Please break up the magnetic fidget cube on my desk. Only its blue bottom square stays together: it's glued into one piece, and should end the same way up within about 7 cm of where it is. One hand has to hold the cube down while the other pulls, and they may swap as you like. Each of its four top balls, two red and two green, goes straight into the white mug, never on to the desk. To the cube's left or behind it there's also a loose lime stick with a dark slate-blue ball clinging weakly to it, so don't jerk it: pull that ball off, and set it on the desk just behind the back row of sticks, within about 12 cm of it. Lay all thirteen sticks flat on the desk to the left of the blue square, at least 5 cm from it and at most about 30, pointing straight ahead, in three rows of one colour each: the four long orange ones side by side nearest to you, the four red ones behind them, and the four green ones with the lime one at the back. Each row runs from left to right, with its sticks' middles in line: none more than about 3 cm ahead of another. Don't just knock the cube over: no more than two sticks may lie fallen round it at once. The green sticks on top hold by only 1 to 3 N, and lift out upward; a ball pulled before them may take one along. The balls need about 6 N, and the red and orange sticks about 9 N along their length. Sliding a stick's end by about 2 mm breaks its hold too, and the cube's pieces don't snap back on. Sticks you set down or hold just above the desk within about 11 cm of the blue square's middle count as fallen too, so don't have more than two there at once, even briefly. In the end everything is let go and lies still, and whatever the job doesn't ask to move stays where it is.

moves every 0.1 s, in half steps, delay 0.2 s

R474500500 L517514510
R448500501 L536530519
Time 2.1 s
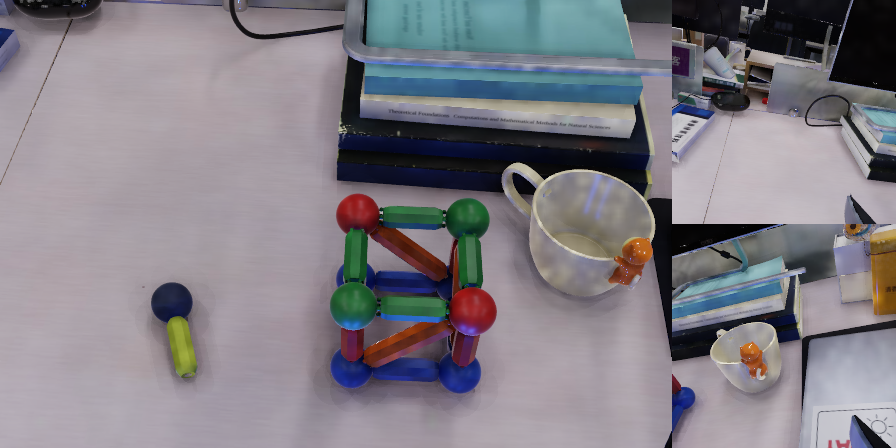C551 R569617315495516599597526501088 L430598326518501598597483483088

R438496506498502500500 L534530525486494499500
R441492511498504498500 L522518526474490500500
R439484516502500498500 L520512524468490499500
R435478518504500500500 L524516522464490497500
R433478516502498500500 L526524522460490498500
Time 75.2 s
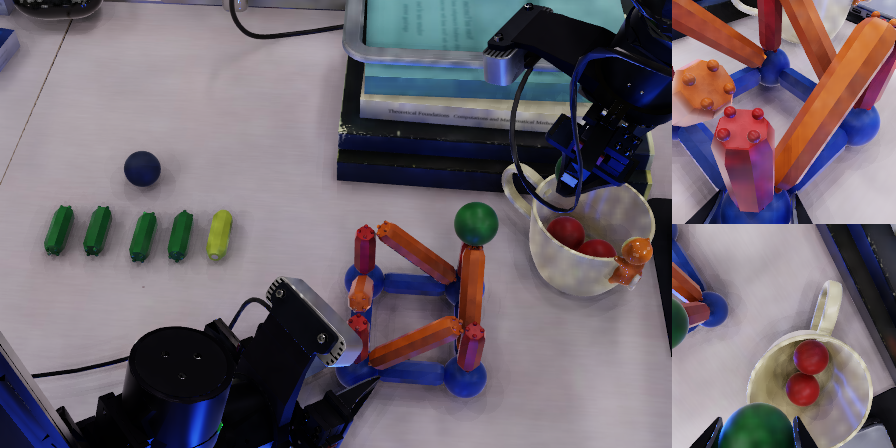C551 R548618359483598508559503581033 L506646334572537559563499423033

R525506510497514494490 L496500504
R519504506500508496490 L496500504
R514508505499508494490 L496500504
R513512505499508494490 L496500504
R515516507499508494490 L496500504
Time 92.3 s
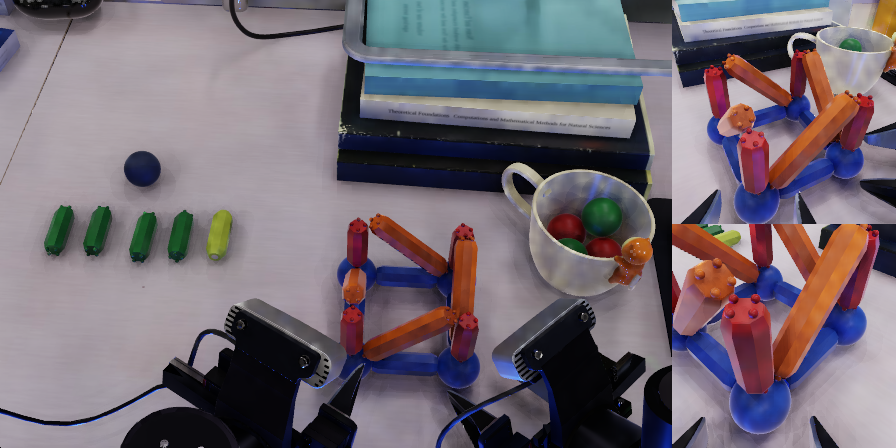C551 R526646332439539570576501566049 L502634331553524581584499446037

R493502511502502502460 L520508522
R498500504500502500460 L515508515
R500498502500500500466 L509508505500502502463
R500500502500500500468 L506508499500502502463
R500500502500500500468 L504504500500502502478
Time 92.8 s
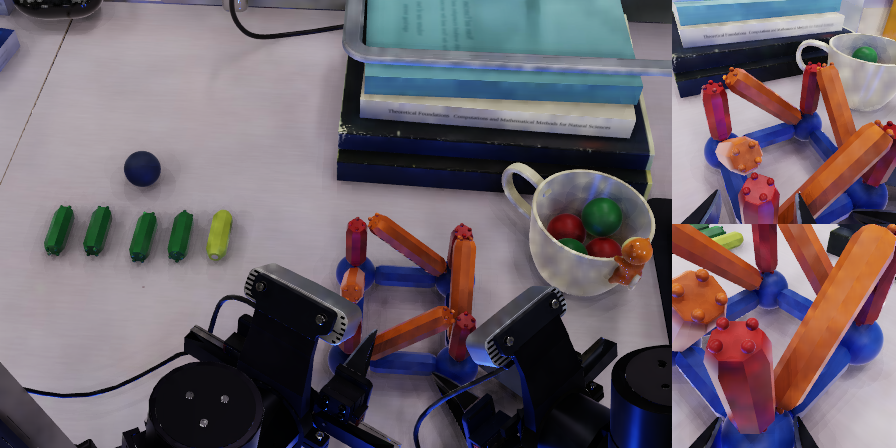C551 R524647334439538569575500566033 L504636336553524581584498446022

R500500500500500500468 L502504500500502502484
L502504500500502502484
L502504500500502502484
L488504499
L476504500
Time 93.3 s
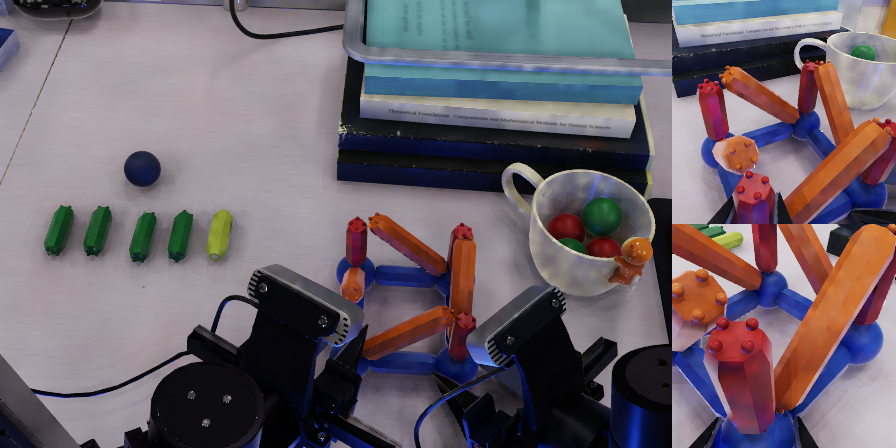C551 R524647334439538569575500566033 L505636336553524581584499445017

L462504500
R502500504 L452504504
R507500505 L441504513487488509490
R513500511500510500490 L432502524475480514490
R519502512500512498490 L423510531468472519490
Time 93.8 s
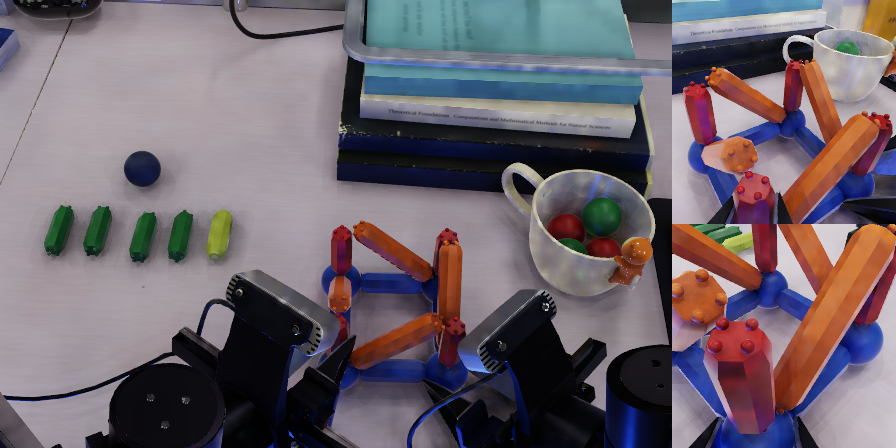C551 R521646333434537565571502571033 L502635334561526575578495438017

R527508514499516494490 L415520536464468523490
R527512514499516494490 L417524534460470526490
R504500504 L453518510457488518490
L458518504457492516490
L456520502457492516490
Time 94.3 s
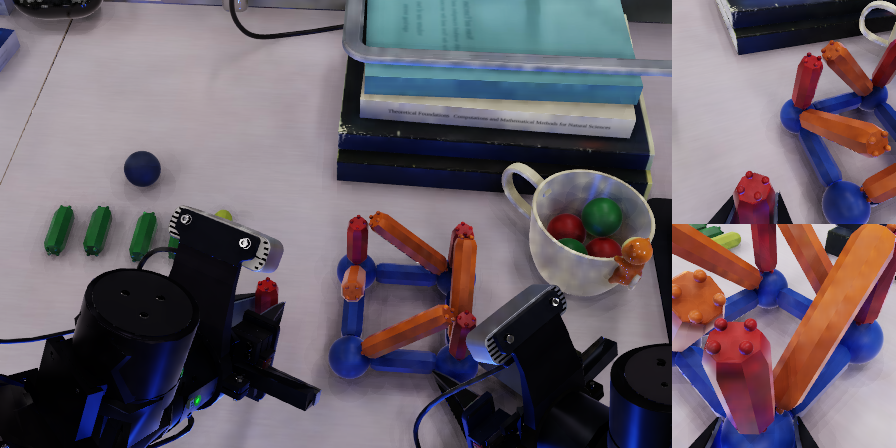C551 R524647335439538570576501566034 L488634340544550575588493453017

L456516504457490514490
L456514504457490514490
L454512502457490514490
L456514500457490514490
L456516498457490514490
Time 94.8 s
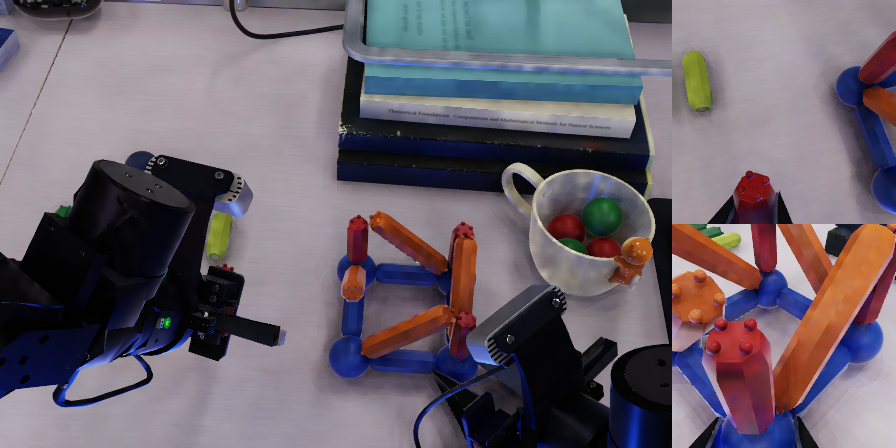C551 R524647335439538570576501566034 L478636344530577556593489464017

L456514500457490514490
L454512500455490514490
L456510498455492514490
L455510494457492514490
L455510494457492514490
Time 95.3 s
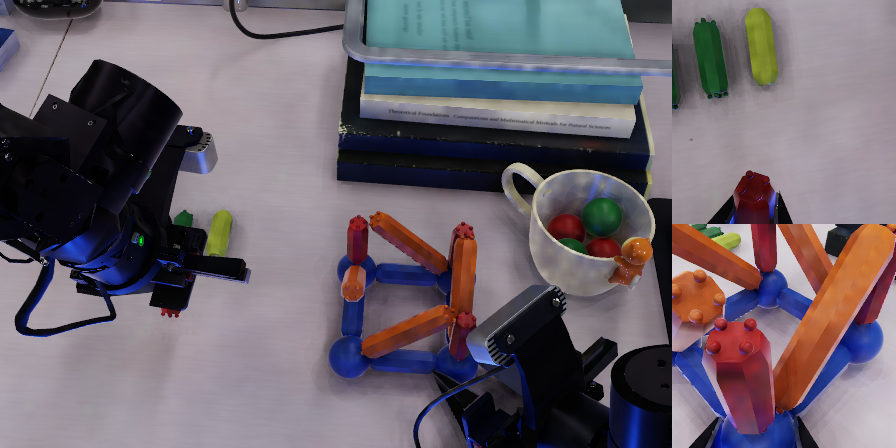C551 R524647335439538570576501566034 L468637347517594530597490477017

L455508494457492514490
L455508494455492514490
L455510492455492514490
L455510492455490514490
L459514490455490514490
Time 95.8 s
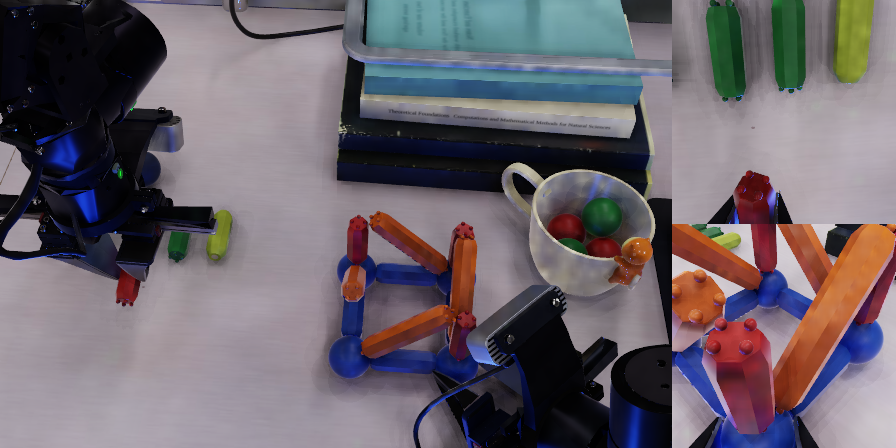C551 R524647335439538570576501566034 L458639350506600500599494487017

L461518490455490514490
L472528484471496509490
L484534483484498503490
L493526489494500501490
L499522492
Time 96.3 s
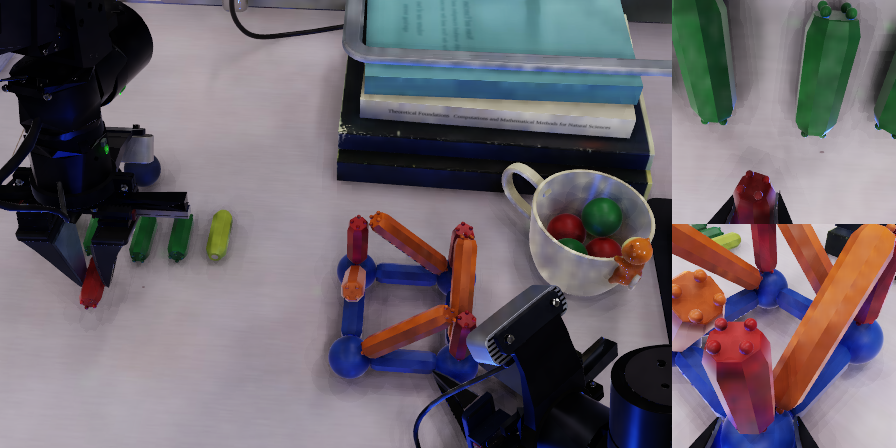C551 R524647335439538570576501566034 L451644351498597478600500495017

L499512492
L499508490
L499504490494500501514
L497502490494500501513
L497500490494500501510
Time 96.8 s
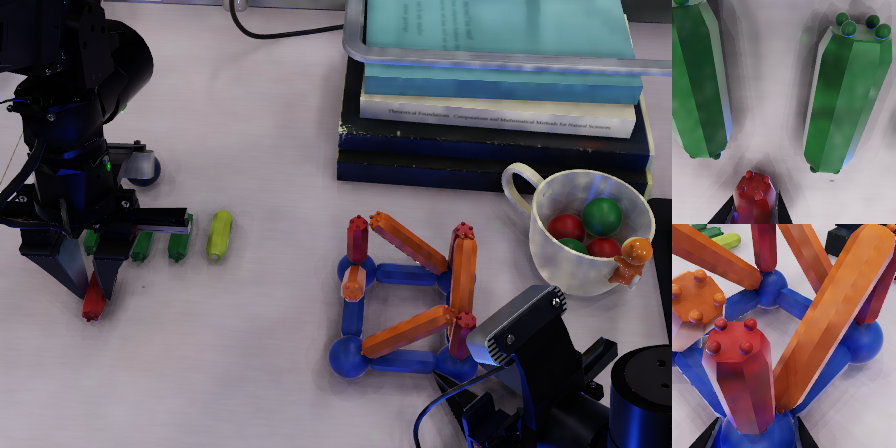C551 R524647335439538570576501566034 L451649352498597478600500495018

L499500490
L499500490
L499500490
L499500490
L501470492
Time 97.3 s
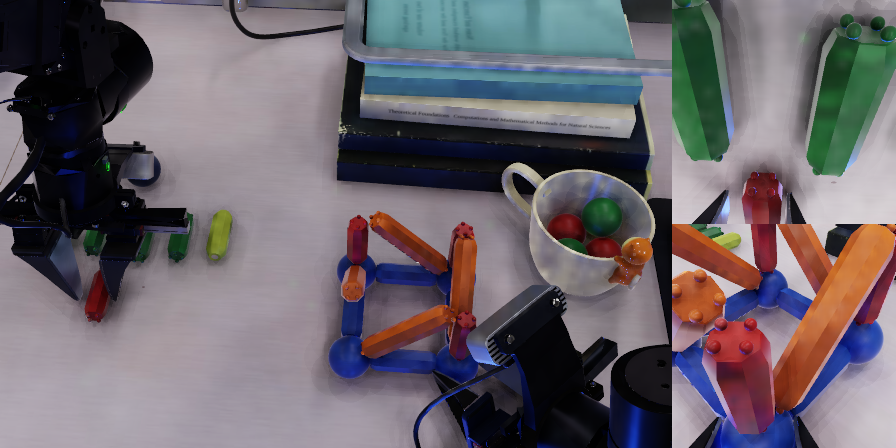C551 R524647335439538570576501566034 L451649351499597477600500495028

L501440494
L504450498
L522456496506498497500
L542458494508494495500
L560456494509492493500
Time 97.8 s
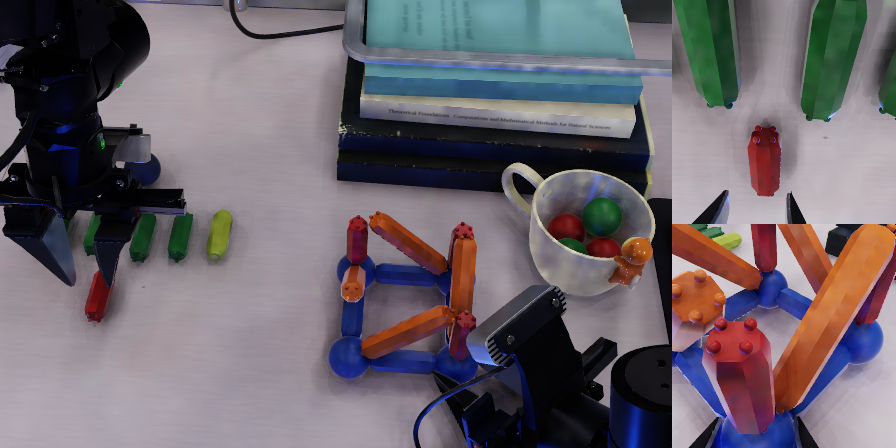C551 R524647334439538570575501566034 L452642350498597475600500494028

L566462494509490491500
L568470494509488493507
L568472496511488493507
L570474500513490491500
L570474502513488491500
